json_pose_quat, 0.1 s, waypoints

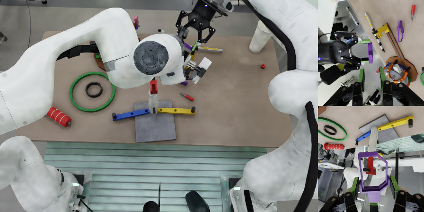R 461 -94 298, -58 45 -68, -47 -86 -17, 59. L 386 -59 374, 67 -22 -71, -57 45 -68, 34. Camera -150 0 1036, 44 0 -90, 2 -100 1
{"right": {"position": [0.461, -0.094, 0.298], "rotation": [0.172, -0.895, 0.195, 0.363], "gripper": 0.059}, "left": {"position": [0.386, -0.059, 0.374], "rotation": [0.259, -0.443, 0.811, -0.280], "gripper": 0.034}}

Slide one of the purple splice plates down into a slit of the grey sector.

{"right": {"position": [0.461, -0.094, 0.297], "rotation": [0.171, -0.897, 0.194, 0.359], "gripper": 0.019}, "left": {"position": [0.404, -0.066, 0.356], "rotation": [0.260, -0.447, 0.809, -0.279], "gripper": 0.035}}
